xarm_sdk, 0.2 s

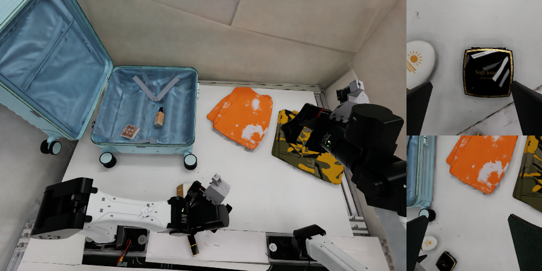R 249 -229 361, 88 18 -45, 4 -95 -31, 95. L 113 10 64, 60 -33 -73, -57 -82 -9, 92. Camera -91 23 840, 54 1 -84, 5 -100 2
right.set_servo_cartesian([248.5, -229.0, 360.8, -145.0, -57.0, -28.0])
right.set_gripper_position(844)
left.set_servo_cartesian([112.8, 9.8, 64.5, -172.7, -42.9, -39.6])
left.set_gripper_position(820)

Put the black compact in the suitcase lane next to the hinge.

right.set_servo_cartesian([248.5, -229.0, 360.8, -144.9, -57.0, -28.1])
left.set_servo_cartesian([115.6, -10.4, 85.6, -178.6, -47.3, -35.4])
left.set_gripper_position(832)
